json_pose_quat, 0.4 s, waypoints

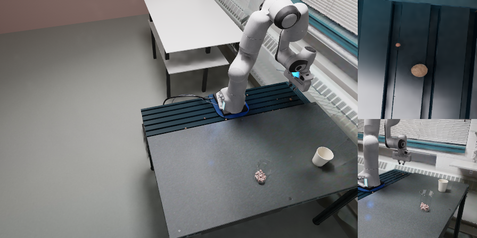R 28 399 129, 0 0 -100, 100 9 0, 29. Camera 973 -642 1151, -64 17 -75, 26 96 0
{"arm": {"position": [0.028, 0.399, 0.129], "rotation": [0.003, 0.673, 0.739, 0.001], "gripper": 0.029}}

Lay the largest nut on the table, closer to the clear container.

{"arm": {"position": [0.028, 0.436, 0.008], "rotation": [0.002, 0.673, 0.739, 0.000], "gripper": 0.030}}
